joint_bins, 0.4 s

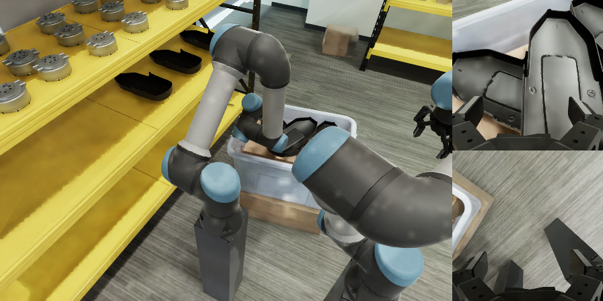R joints -204 -116 115 -88 -90 19, 330 -250 304, -1 1 -100, -69 -73 0, 85. L joints -185 -45 126 -210 -99 10, 602 285 -45, 61 -22 -76, -33 -94 1, 85. Camera -500 -37 952, 60 32 -73, 47 -88 0

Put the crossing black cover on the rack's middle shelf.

128 128 128 128 128 128 255 128 129 127 128 128 128 243
